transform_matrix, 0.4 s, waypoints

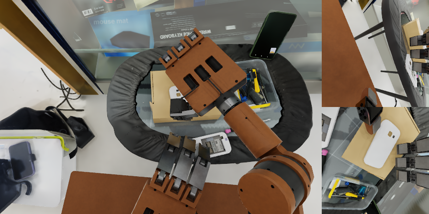R 508 -82 72, -6 -26 -96, -96 27 -2, 68, tips -130 -46 138, -169 -122 129, -146 -152 129, -123 -178 117. L 261 -86 -19, 19 -8 -98, 90 40 14, 115, tips -132 41 142, -209 170 105, -184 202 106, -153 225 99. Camera 274 -41 565, 36 6 -93, 8 -100 -4
right matrix: -0.266 -0.962 -0.056 0.508 -0.926 0.272 -0.262 -0.082 0.268 -0.018 -0.963 0.072; gripper: 0.068; thumb: -0.130 -0.046 0.138; index: -0.169 -0.122 0.129; middle: -0.146 -0.152 0.129; ring: -0.123 -0.178 0.117
left matrix: -0.385 0.904 0.186 0.261 0.911 0.404 -0.079 -0.086 -0.146 0.139 -0.979 -0.019; gripper: 0.115; thumb: -0.132 0.041 0.142; index: -0.209 0.170 0.105; middle: -0.184 0.202 0.106; ring: -0.153 0.225 0.099

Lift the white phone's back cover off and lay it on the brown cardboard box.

right matrix: -0.266 -0.962 -0.058 0.508 -0.926 0.272 -0.262 -0.083 0.268 -0.016 -0.963 0.071; gripper: 0.067; index: -0.169 -0.123 0.129; ring: -0.122 -0.178 0.117
left matrix: -0.400 0.899 0.179 0.272 0.906 0.417 -0.069 -0.085 -0.136 0.135 -0.981 -0.021; gripper: 0.114; thumb: -0.132 0.040 0.142; index: -0.208 0.170 0.105; ring: -0.154 0.226 0.099
